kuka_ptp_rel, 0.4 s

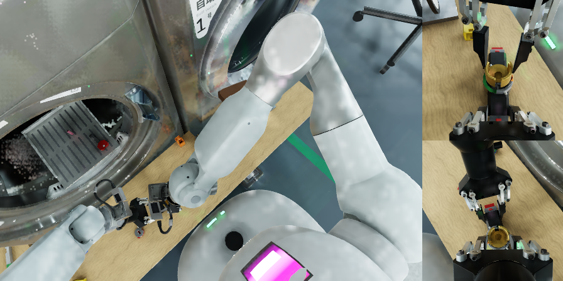R joints 41 74 -92 115 132 -28 38, 344 79 332, 16 24 -96, 85 -53 0, 41. L joints -44 -52 123 -99 -50 -7 30, 359 124 261, -16 -47 -87, -95 31 1, 36. Camera 203 13 1180, 23 -20 -95, -66 -75 0

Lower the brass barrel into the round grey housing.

R: PTP_REL {A1 0.44, A2 1.12, A3 -2.40, A4 -0.33, A5 -0.88, A6 2.28, A7 -1.79}
R: GRIP(25.1)
L: GRIP(19.6)
